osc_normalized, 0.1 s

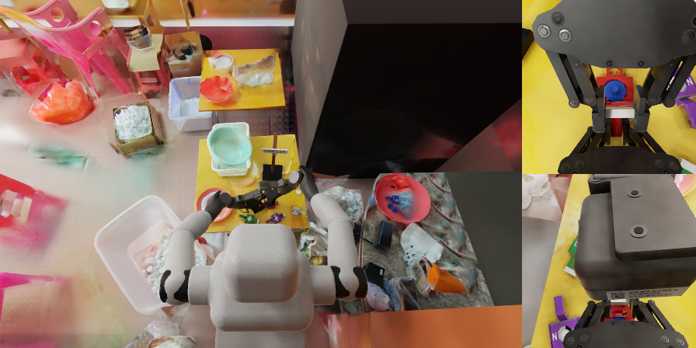R 447 -17 73, -12 64 -76, 98 19 0, 22. L 448 -20 13, 15 -76 -64, -98 -19 0, 12. Camera -83 4 1414, 46 -1 -89, -2 -100 0

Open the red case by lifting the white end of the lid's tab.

[-0.004, 0.010, -0.004, 0.000, 0.000, 0.000, 0.71, 0.000, 0.000, 0.000, 0.000, 0.000, 0.000, 1.00]
